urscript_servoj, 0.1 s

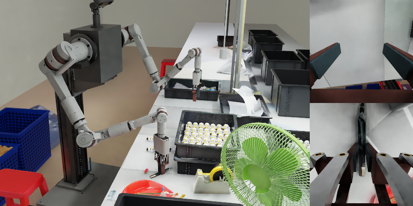R joints 128 -77 -114 -79 26 109 -36, 463 -259 17, 0 1 -100, 84 -54 0, 13. L joints -113 -86 103 -112 -13 133 -19, 474 403 175, 0 -1 -100, 0 -100 1, 78. Camera 941 -1679 923, -32 88 -34, 94 34 0
servoj([2.2376, -1.3519, -1.9824, -1.3740, 0.4511, 1.9106, -0.6340]) # right
rq_move(213) # right
servoj([-1.9809, -1.4927, 1.7955, -1.9555, -0.2293, 2.3291, -0.3319]) # left
rq_move(0) # left

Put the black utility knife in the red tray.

rq_move(249) # right
servoj([-1.9806, -1.4974, 1.8000, -1.9567, -0.2265, 2.3296, -0.3358]) # left
